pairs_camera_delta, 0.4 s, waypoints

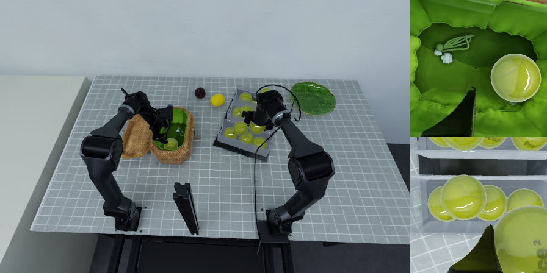R 221 -46 905, 8 35 93, 93 30 -19, 61. L -177 -14 961, 33 55 76, 8 79 -61, 84. Camera 934, -1 -52 -86

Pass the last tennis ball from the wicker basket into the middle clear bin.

R: position x=+4 y=+1 z=-1 rotation rx=+0.4 ry=+1.4 rz=+0.1 grip=-31 | L: position x=-1 y=+9 z=+6 rotation rx=-1.6 ry=-0.2 rz=+1.1 grip=-1
